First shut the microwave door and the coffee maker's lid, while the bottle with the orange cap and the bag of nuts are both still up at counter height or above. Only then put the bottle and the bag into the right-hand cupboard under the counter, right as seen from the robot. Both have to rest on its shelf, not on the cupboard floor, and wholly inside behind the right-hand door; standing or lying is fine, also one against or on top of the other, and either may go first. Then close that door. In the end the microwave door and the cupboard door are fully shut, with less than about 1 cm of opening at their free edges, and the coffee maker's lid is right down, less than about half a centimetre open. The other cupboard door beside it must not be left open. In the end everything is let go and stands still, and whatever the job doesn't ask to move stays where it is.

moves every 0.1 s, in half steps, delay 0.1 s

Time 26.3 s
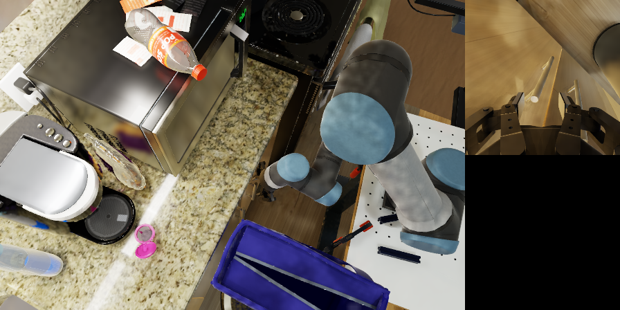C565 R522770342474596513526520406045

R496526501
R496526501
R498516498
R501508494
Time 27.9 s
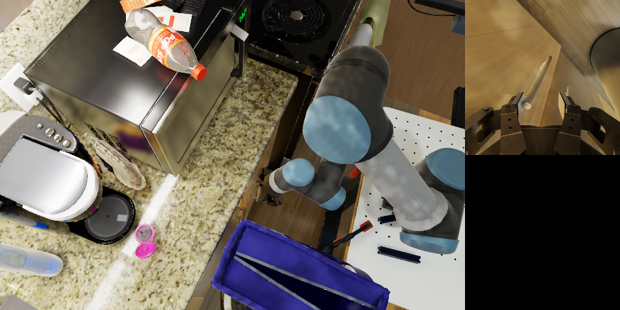C565 R527774338472596511533520408045

R532504491500492498500
R534504489500490500500
R534504489498492500500
R536502492498490498500
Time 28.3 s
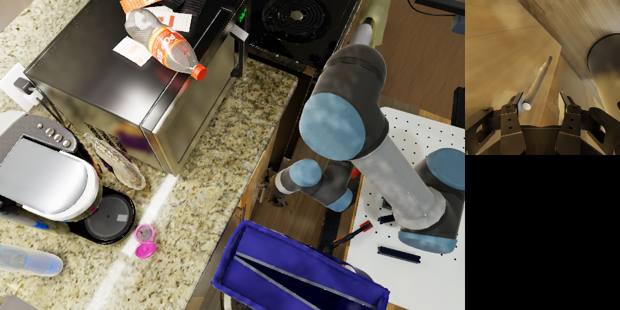C565 R531774337472595510537521410045

R534502491498490498500
R534502491500490498500
R536504492500490498500
R536502492500492498500
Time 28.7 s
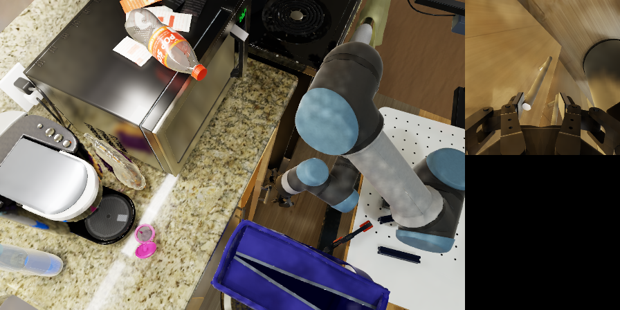C565 R536774337472595508543520412045

R534502491498492498500
R536502492498492500500
R536502494498490498500
R536502494500490498500
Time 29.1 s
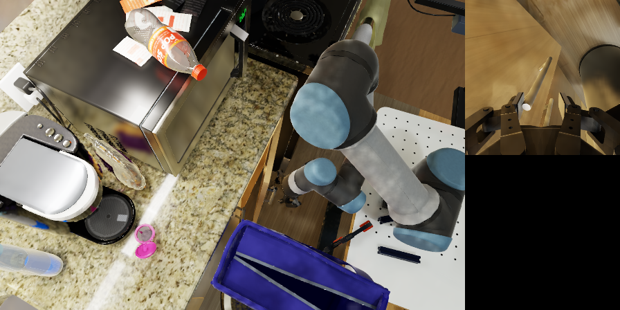C565 R541774336471595506548520414045

R536502494500490498500
R534502493498492500500
R529502495498494500500
R523500496498494498500
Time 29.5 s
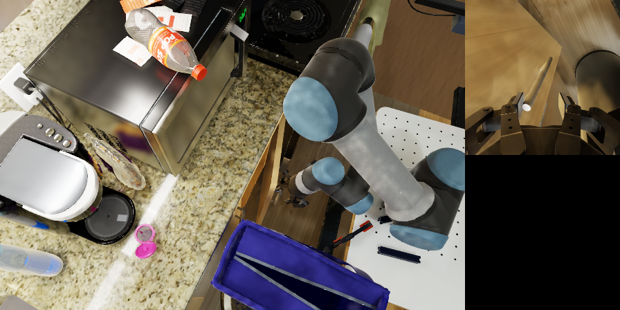C565 R546774336471595505552520417045

R521478497
R516452499
R512424500497512495493
R510414500495522493493
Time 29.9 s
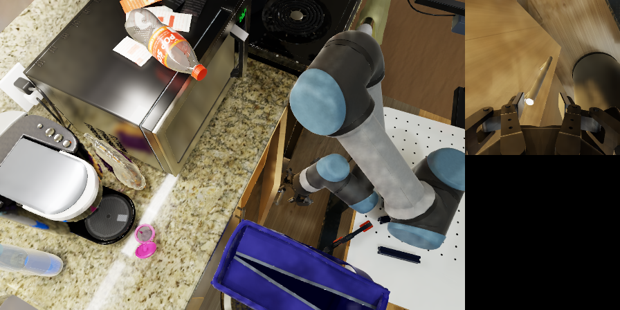C565 R548768336472596504553519417045

R508414501493534491485
R508420501492536488491
R508424503490540488484
R503422505492538488491
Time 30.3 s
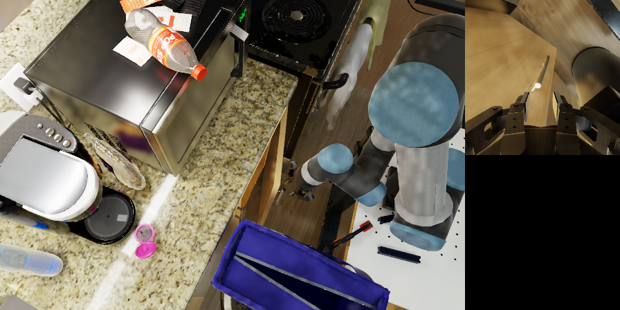C565 R549753336480598504534511407030

R503424505492538488484
R501424504492538488491
R503424505492540488484
R501424504494540489491
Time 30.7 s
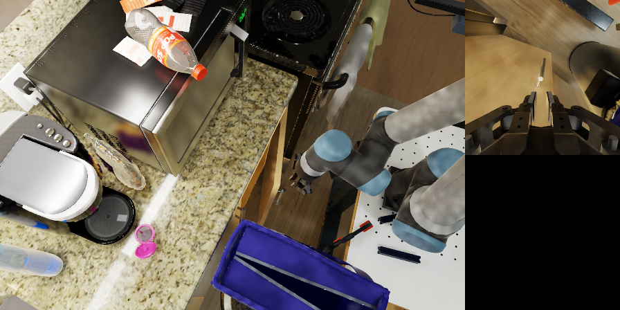C565 R550739337488599503511504401014

R487424506494538489486
R470424509493538491494
R439426512493538491494
R420428515495538491500
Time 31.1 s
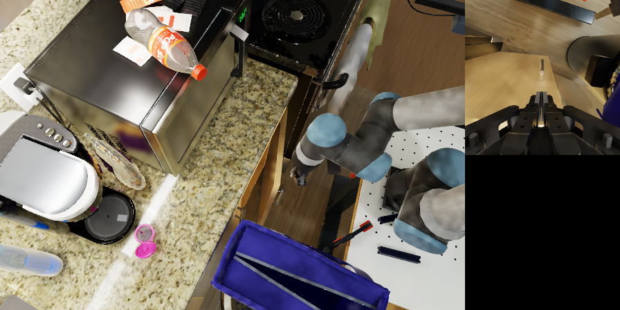C565 R545726339494600501487500401001

R404432515498538489500
R404432515498536489500
R438458508499524494499
R475482504498510498499
